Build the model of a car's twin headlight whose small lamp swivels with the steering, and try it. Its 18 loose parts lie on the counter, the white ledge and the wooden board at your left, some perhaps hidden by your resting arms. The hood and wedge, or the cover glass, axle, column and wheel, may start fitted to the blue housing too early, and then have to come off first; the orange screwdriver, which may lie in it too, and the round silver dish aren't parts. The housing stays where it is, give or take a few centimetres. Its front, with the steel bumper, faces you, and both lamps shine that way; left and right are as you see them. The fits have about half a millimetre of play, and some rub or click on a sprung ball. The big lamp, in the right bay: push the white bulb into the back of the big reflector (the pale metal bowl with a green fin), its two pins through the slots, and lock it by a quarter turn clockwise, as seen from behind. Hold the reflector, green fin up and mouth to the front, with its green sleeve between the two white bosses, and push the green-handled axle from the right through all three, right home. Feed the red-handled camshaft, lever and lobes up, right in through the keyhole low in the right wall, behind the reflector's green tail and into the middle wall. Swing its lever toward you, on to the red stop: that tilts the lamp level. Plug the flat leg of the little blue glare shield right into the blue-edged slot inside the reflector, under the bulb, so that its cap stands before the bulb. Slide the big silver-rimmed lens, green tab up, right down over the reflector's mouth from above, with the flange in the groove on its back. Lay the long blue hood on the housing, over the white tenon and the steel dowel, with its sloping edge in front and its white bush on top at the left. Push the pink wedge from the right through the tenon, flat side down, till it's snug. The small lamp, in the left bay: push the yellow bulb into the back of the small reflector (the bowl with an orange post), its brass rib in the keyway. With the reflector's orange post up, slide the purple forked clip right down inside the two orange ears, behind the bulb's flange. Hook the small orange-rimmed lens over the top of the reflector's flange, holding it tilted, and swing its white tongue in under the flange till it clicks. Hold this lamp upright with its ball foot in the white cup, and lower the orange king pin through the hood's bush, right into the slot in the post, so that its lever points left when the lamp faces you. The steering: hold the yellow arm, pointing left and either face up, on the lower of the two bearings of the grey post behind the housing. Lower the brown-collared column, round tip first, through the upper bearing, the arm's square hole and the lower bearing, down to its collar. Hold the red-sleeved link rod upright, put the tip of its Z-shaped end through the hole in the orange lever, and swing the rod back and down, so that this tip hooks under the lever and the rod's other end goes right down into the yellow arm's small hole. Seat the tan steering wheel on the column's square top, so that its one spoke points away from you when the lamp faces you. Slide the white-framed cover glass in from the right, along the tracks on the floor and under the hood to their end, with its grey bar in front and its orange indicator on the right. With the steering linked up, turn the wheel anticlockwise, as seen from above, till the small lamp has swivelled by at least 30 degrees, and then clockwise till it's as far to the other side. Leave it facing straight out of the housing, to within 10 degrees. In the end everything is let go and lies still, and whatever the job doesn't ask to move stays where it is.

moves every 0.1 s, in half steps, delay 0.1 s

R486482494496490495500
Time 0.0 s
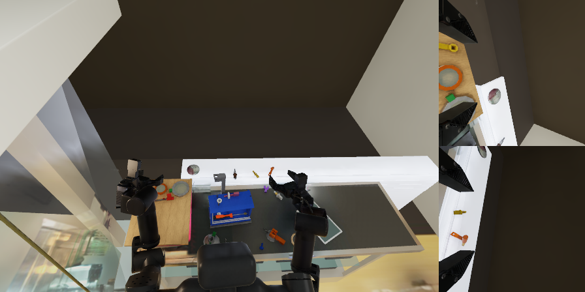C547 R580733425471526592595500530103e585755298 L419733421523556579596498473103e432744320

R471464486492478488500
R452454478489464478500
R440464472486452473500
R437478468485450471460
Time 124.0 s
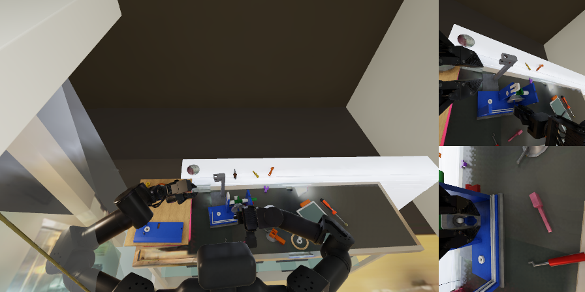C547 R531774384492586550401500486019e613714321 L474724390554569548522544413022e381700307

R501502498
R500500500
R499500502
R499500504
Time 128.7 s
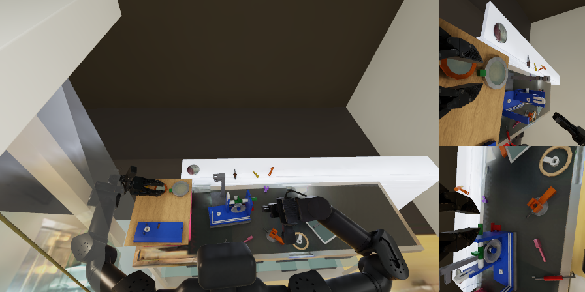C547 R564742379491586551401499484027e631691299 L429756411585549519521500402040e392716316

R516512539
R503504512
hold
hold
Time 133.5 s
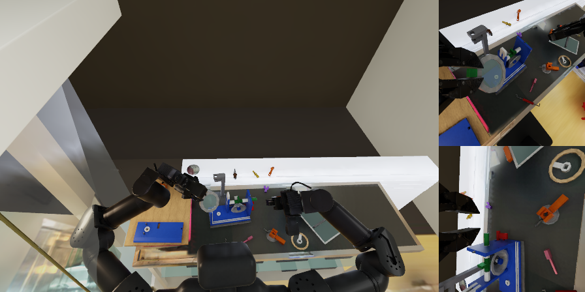C547 R568742386491585551401499485027e630692301 L486720378539591515445536424018e396696326

L599514484528536540490
L597532491528536540490e593436556
L596542499528536538490e597434549
L587548512528534538490
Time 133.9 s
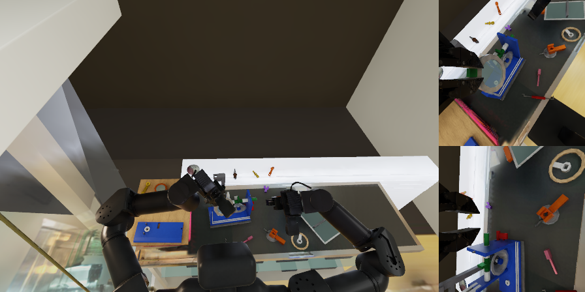C547 R568742386491585551401499485027e630692301 L506726376518595526420530448018e414687339

L585556515526534538490
L584566517525532536490
L585568519525530535490e621468515
L570558517519526530490e606472507
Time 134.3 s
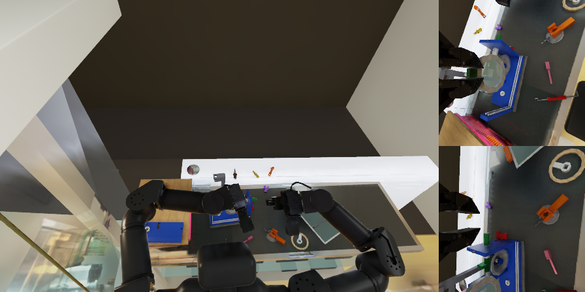C547 R568742386491585551401499485027e630692301 L523739380502591541405514473018e435681345

L553544518518520526490
L526536519510510514490
L507536519503504503490
L495534524
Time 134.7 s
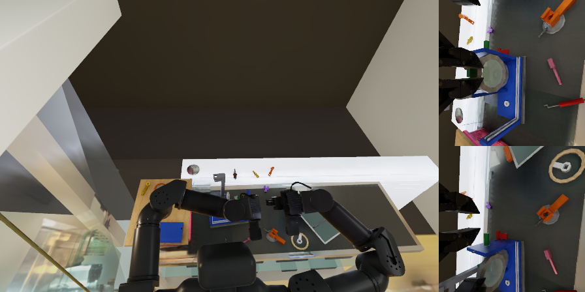C547 R568742386491585551401499485027e630692301 L532748383495586550401503486018e450679346

L493536525
L494520516
L495506506
hold
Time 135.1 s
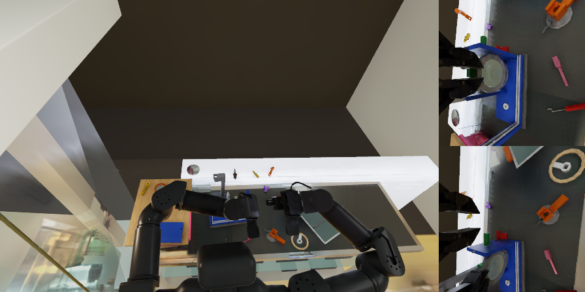C547 R568742386491585551401499485027e630692301 L531754387495586550401503485018e450681346

hold
L499502502
L497506505
L497508505
L496506507
L498504507
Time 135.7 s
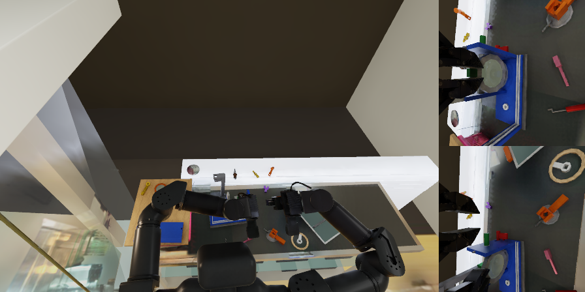C547 R568742386491585551401499485027e630692301 L531755388495586550401503485018e450682347

L497502505
L499500504e496516501
L499502504e496518501
L498504501
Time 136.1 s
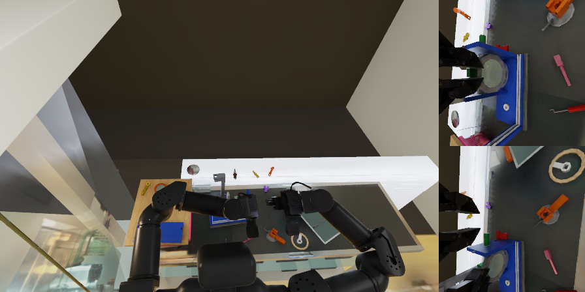C547 R568742386491585551401499485027e630692301 L531755388495586550401503486018e450683347

L498502501
L498500501
L498502501
L498502501
L498506501
